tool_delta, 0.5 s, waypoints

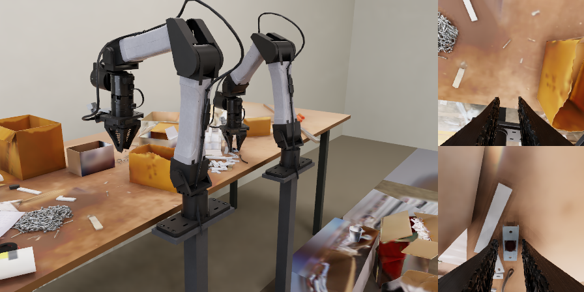R 60 439 1434, 1 100 0, 95 -1 32, 32. L -258 302 1001, -6 100 3, 47 1 88, 26. Camera 454, 0 29 96, 100 0 0

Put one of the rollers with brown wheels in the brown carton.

R500500500500500501472 L498493496500501503501
